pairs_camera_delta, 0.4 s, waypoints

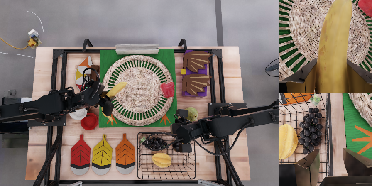R 158 181 747, -46 30 84, 0 -94 33, 27. L -131 14 727, 61 -13 78, 70 56 -45, 29. Camera 920, 1 -13 -99

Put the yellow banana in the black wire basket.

R: position x=+0 y=+0 z=+0 grip=+1 | L: position x=+75 y=+137 z=-52 rotation rx=+9.6 ry=+8.7 rz=+11.4 grip=-29
